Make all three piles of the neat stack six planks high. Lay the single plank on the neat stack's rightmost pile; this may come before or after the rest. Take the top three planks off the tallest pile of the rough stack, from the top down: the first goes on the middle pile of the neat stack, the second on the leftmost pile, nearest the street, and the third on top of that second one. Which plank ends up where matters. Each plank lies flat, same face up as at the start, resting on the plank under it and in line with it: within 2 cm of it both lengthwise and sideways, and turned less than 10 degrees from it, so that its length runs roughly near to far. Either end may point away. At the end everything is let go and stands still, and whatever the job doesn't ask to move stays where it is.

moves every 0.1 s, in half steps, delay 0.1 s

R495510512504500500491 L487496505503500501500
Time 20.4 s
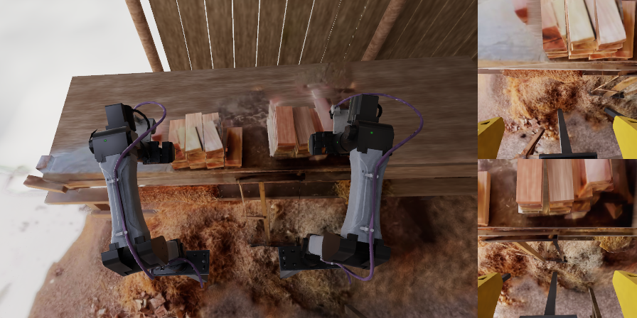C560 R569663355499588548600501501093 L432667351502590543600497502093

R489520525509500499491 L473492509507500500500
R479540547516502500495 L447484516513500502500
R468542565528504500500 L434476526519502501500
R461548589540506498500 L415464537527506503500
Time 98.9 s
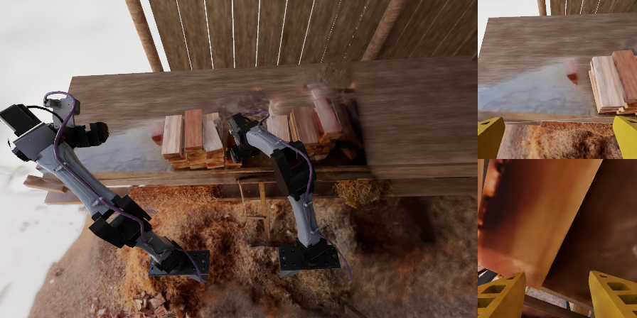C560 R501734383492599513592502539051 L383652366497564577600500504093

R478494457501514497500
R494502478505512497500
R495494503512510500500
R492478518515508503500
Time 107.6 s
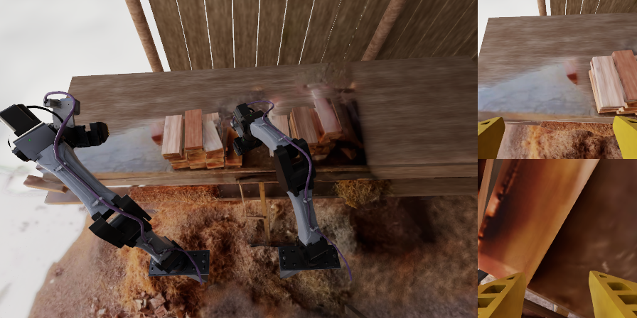C560 R503729389489598514589503546051 L383652366497564577600500504093

R470492423498544492500
R485514449501536495500
R494534469506526494500
R502536492510518497500
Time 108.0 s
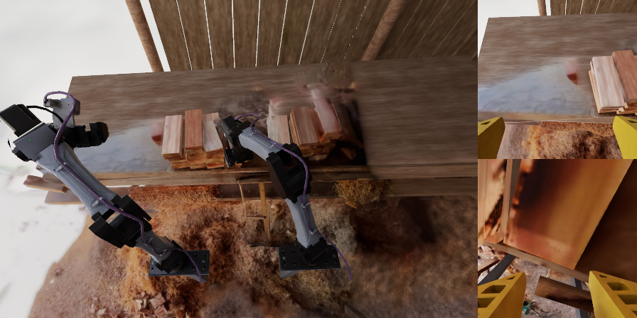C560 R498735377494600507594503534051 L383652366497564577600500504093

R501528509515514498500
R498512517515510498500
R501506513512508497500
R502504508510506497500
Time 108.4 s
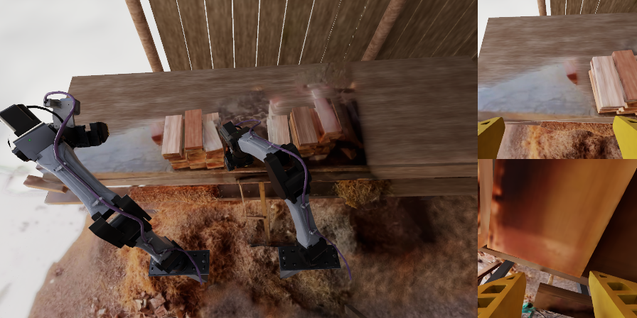C560 R497738377493599510595504531051 L383652366497564577600500504093

R504504507509506495500
R505504504509506495500
R506504503509506495500
R505504501507504496500
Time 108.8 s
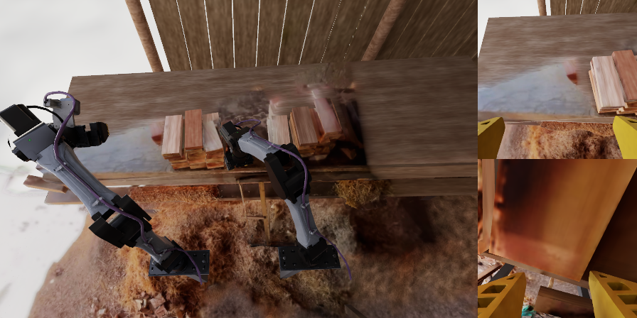C560 R498738378494599511596502529051 L383652366497564577600500504093

R503498501505504497500
R498492504
R499490503
R498492501
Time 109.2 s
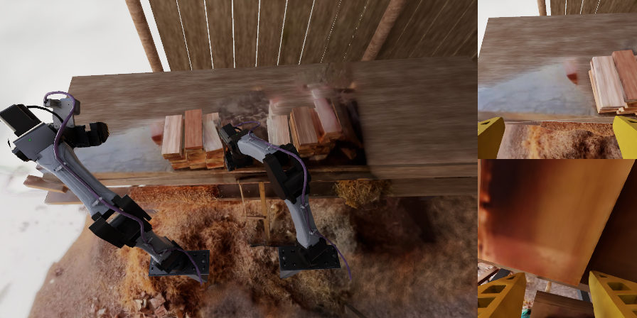C560 R498739378496599513596500528051 L383652366497564577600500504093

R500492500
R500492500
R500492500
R500492500
R500492500
R500492500
R500496500
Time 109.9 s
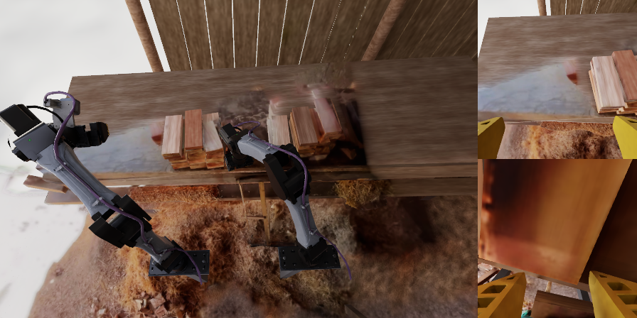C560 R498738378496599514596500528051 L383652366497564577600500504093

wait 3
R501502502
R501502506
R503500517
R502500527
R496500530
